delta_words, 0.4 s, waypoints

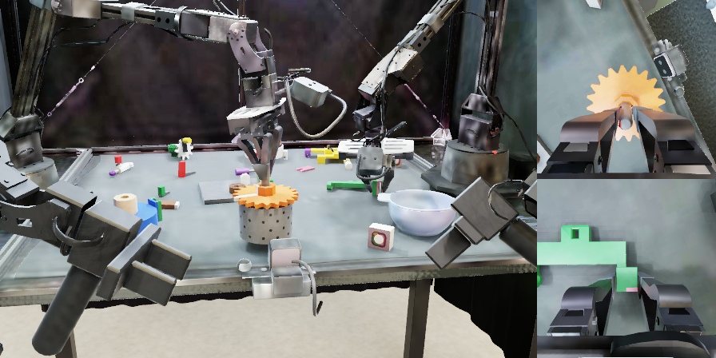R 231 342 1052, 14 97 22, 95 -7 -30, 20. L -5 239 801, 16 99 -5, -35 1 -94, 11. Camera 369, 0 30 95, 100 0 0

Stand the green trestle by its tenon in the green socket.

R right 0 tipaway 0 close 20 L left 36 near 6 cw 26 close 11
